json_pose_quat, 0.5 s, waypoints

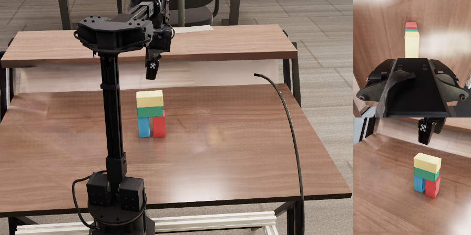R 315 -52 181, -2 12 -99, -100 -5 2, 51. Camera -522 -89 607, 83 -2 -55, -3 -100 0
{"arm": {"position": [0.315, -0.052, 0.181], "rotation": [0.035, -0.724, 0.687, 0.048], "gripper": 0.051}}

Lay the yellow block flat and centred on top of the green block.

{"arm": {"position": [0.314, -0.055, 0.195], "rotation": [0.037, -0.716, 0.696, 0.048]}}
